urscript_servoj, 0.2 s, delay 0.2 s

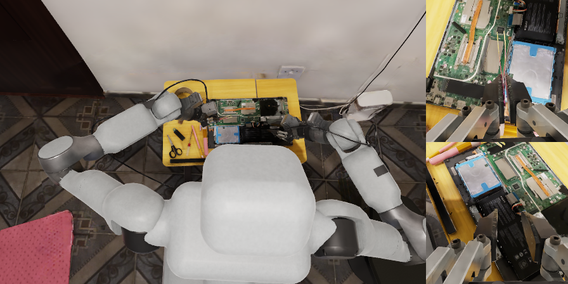R joints -68 33 20 115 19 -32 -48, 389 -149 154, 31 61 -73, 91 -42 4, 27. L joints 14 -37 44 -102 -40 35 27, 437 57 95, 18 -55 -81, -94 -33 1, 4. Camera -36 53 1285, 30 1 -95, 5 -100 0
servoj([-1.1917, 0.5781, 0.3503, 2.0125, 0.3345, -0.5661, -0.8357]) # right
rq_move(186) # right
servoj([0.2480, -0.6524, 0.7732, -1.7812, -0.6941, 0.6114, 0.4728]) # left
rq_move(245) # left

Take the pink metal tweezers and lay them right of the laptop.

servoj([-0.8399, 0.6438, 0.0605, 1.8694, 0.2140, -0.5612, -1.0076]) # right
rq_move(188) # right
servoj([0.1175, -0.7672, 0.8750, -1.6884, -0.6166, 0.5688, 0.6129]) # left
rq_move(255) # left
